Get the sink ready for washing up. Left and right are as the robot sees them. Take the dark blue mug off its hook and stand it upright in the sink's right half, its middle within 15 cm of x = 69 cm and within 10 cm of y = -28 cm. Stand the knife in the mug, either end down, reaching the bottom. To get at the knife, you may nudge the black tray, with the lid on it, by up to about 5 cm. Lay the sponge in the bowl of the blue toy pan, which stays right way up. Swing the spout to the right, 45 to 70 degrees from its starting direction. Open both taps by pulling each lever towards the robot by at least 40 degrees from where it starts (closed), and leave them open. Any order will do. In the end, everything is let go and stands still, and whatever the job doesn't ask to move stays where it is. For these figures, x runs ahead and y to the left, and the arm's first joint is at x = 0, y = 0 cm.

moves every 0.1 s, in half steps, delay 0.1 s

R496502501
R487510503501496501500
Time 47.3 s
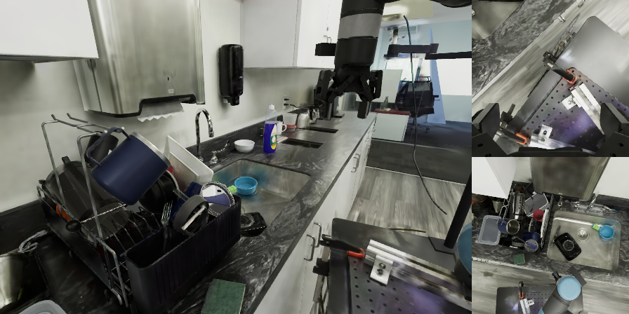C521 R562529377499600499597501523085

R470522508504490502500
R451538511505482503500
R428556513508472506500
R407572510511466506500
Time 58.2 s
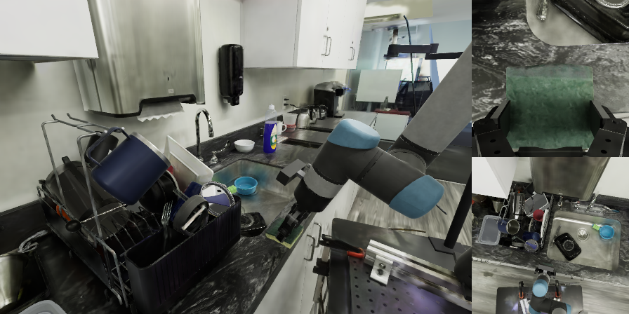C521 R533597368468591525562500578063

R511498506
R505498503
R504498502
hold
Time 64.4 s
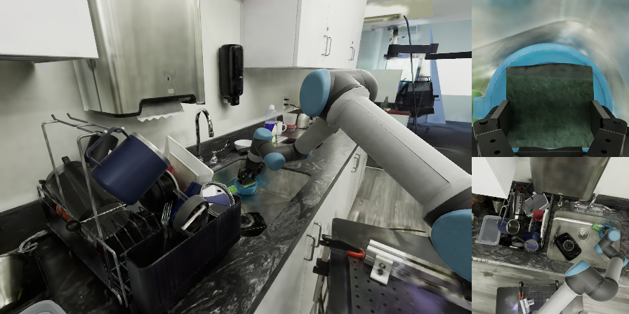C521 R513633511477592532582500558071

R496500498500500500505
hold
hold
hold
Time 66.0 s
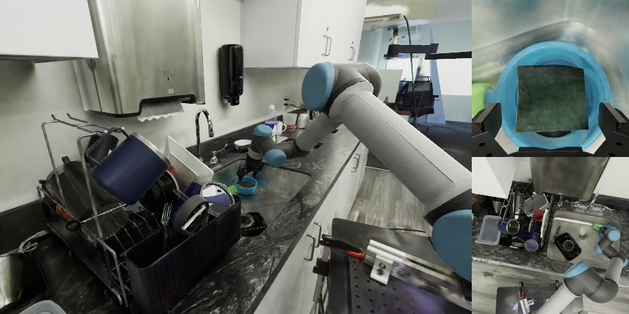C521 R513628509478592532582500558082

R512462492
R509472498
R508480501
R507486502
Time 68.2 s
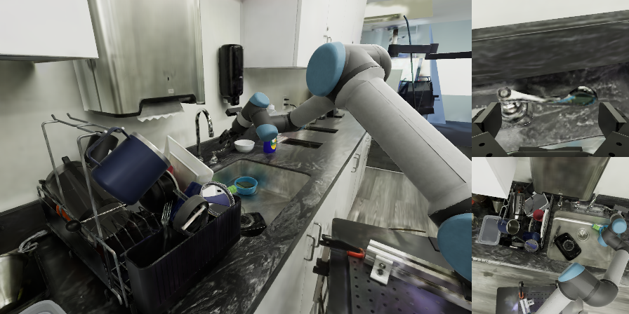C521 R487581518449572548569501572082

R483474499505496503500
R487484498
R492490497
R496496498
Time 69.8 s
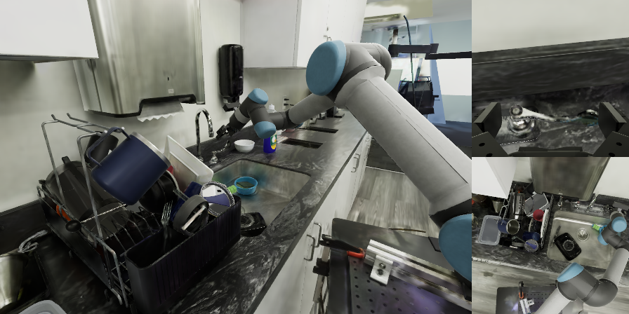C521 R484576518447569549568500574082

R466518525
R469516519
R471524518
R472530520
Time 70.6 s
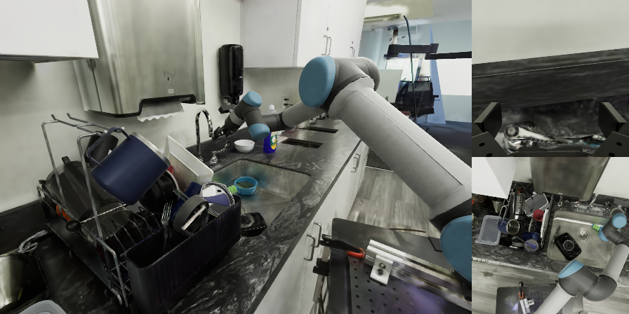C521 R479579523447569549568500574082

R473540518
R473542518
R476538516
R483536507
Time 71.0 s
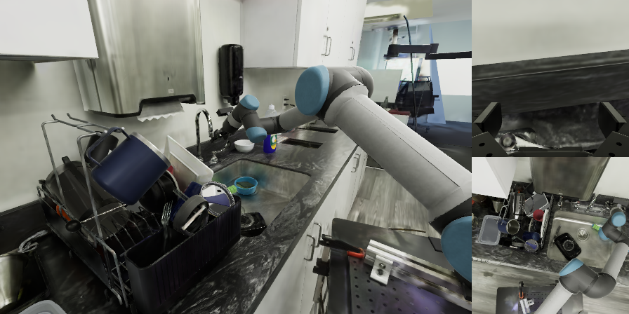C521 R476583526447569549568500574082

R490532498
R500526484
R509520474
R512516471
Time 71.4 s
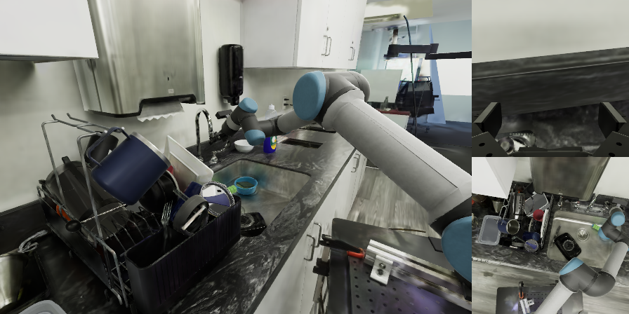C521 R475586526447569549568500574082

R515508465
R518504463
R518502463
R515502460
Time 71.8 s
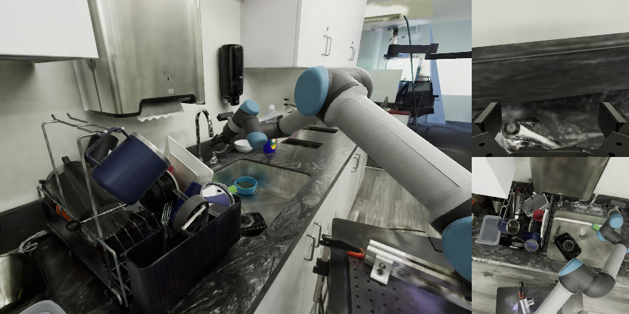C521 R477587522447569549568500574082

R515502457
R512500460
R510500457
R507500456
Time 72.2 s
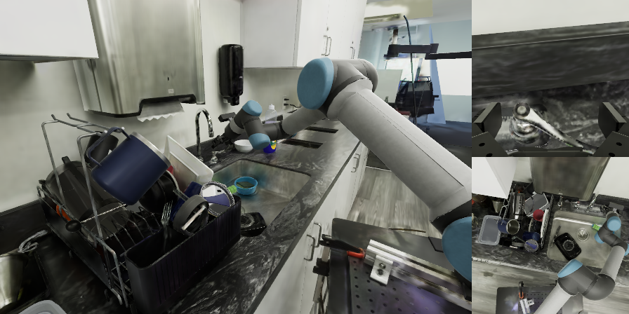C521 R479587517447569549568500574082

R505500458
R504500456
R503500455
R502500460
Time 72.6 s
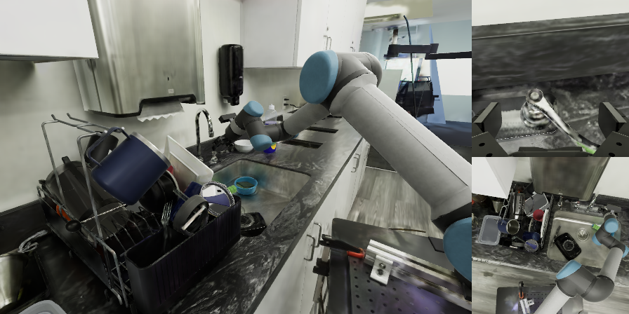C521 R480587512447569549567500574082

R501500462
R498502462
R499502472
R498502480
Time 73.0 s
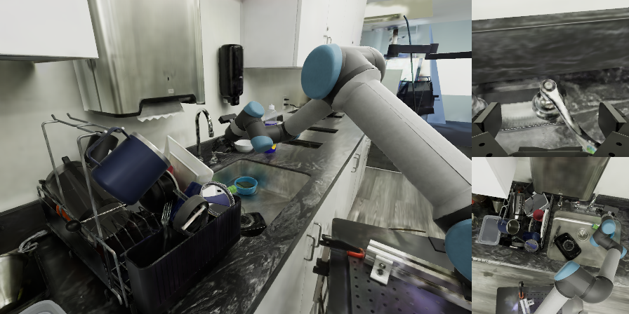C521 R480587508447569549567500574082

R501502489
R502488493
R506476495
R509466495
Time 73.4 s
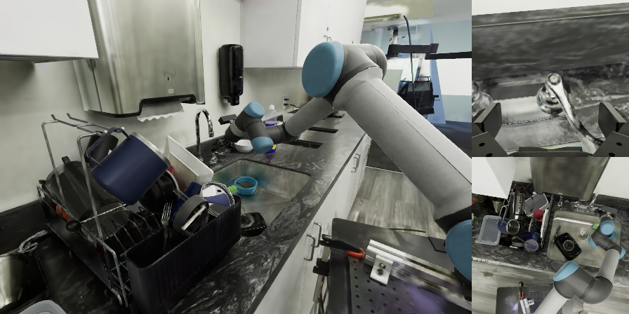C521 R480587506447569549568500574082

R513458497
R514454498
R517452498
R518452500
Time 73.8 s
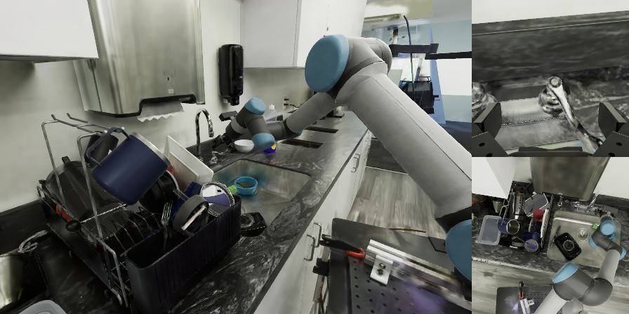C521 R481583505447569549568500574082

R517462501
R514472504
R510482505
R507490507
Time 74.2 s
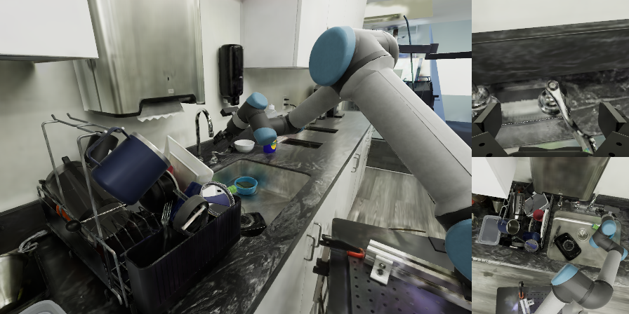C521 R482578504447569549568500574082

R505494506
R504496507
R504498507
R502498506
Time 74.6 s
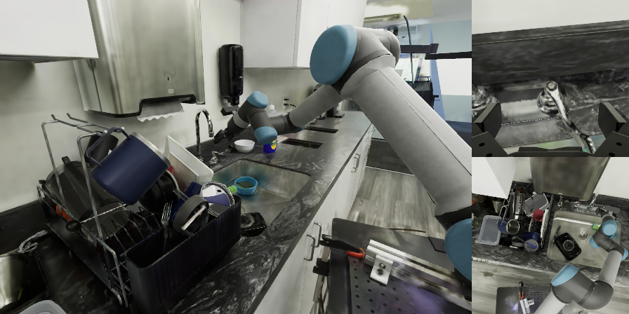C521 R483578504447569549568500574082

R501498504
hold
hold
hold
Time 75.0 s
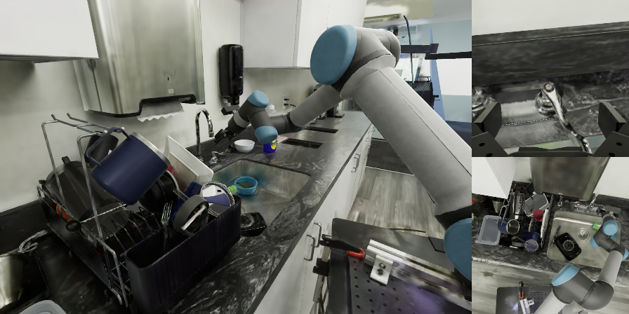C521 R483577505447569549568500574082

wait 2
R501498489
R506486468503500503500
R514468431507498507500
R525446390511496512500
R536428351515496516500
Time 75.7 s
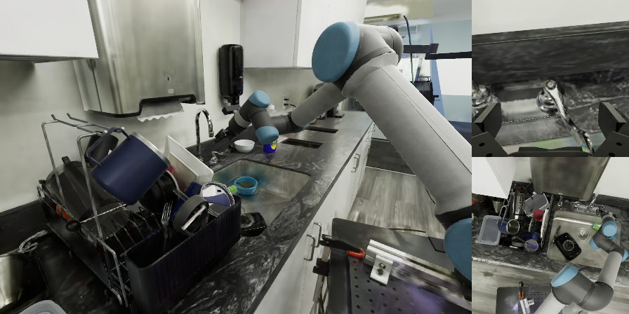C521 R484576502446568550568500574082

R546416317516494521500
R555414296517494522500
R559418292516492521500
R557428308516492518500
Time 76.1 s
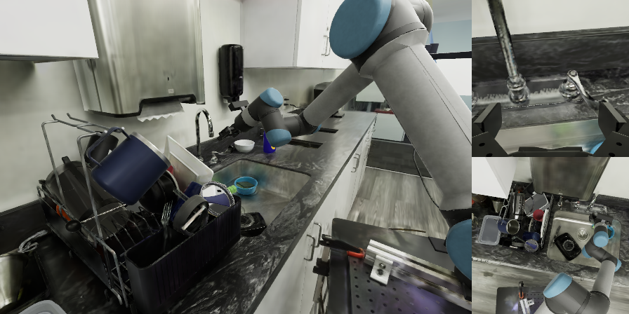C521 R489567483440561553566500575082

R547444346512494513500
R533462393508496509500
R518478433505498506500
R509488462
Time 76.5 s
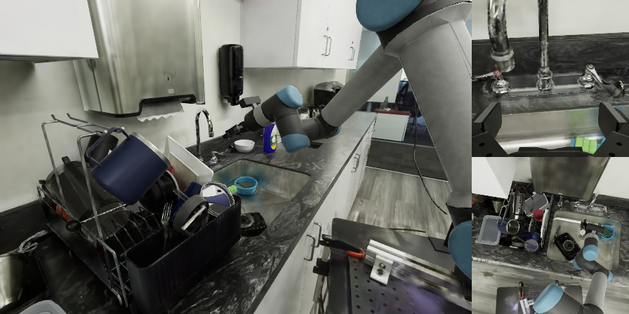C521 R496560464436554554564500577082

R503494479
R499496487
R498498491
R498498491
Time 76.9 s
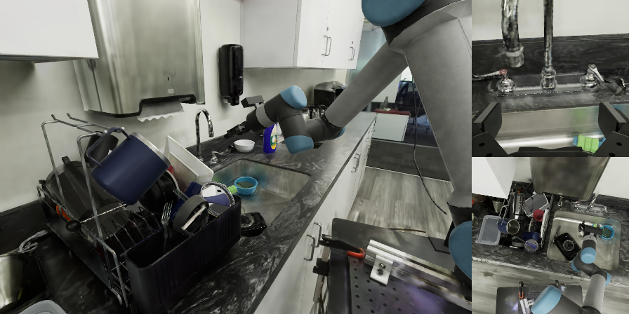C521 R497559461435553555564500577082

R498498494
hold
hold
hold
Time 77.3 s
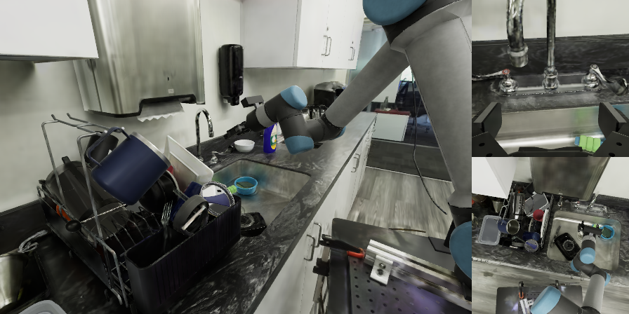C521 R496559460435553554564500577082

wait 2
R491502508
R479502513
R469502519
R472504517
R468506518
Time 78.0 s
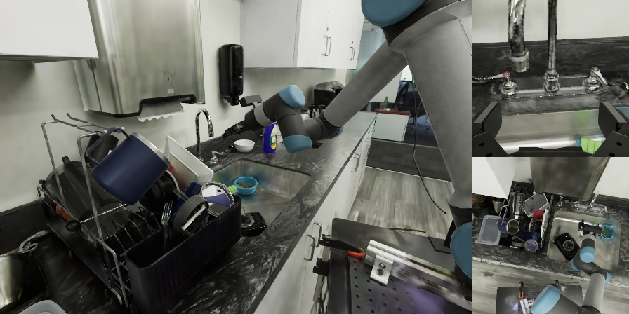C521 R494558461434552555564500577082

R465508521
R460508522
R468508518
R466508519
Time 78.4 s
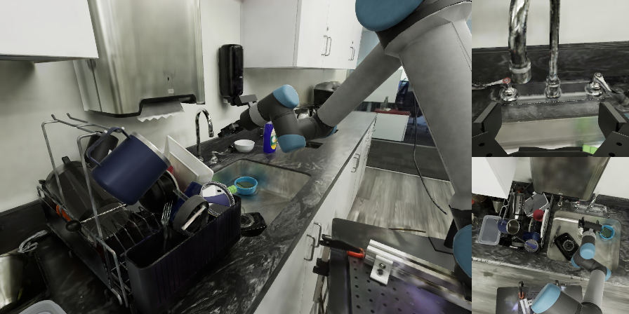C521 R490558463434552555564500577082

R465508521
R460508522
R468508518
R466508519
